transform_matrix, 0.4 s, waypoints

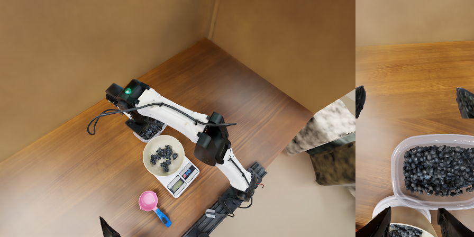R 428 -89 143, 6 3 -100, 22 -98 -2, 45. L 244 240 167, 99 -7 -11, -8 -100 -5, 96. Camera 144 -32 766, 33 -28 -90, -64 -77 0
right matrix: 0.975 0.215 0.059 0.428 0.214 -0.976 0.029 -0.089 0.064 -0.015 -0.998 0.143; gripper: 0.045
left matrix: 0.110 -0.076 0.991 0.244 -0.056 -0.996 -0.071 0.240 0.992 -0.048 -0.114 0.167; gripper: 0.096

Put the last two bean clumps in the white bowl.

right matrix: 0.977 0.213 0.028 0.431 0.213 -0.977 0.014 -0.095 0.030 -0.007 -1.000 0.122; gripper: 0.046
left matrix: 0.110 -0.076 0.991 0.244 -0.058 -0.996 -0.070 0.240 0.992 -0.049 -0.114 0.167
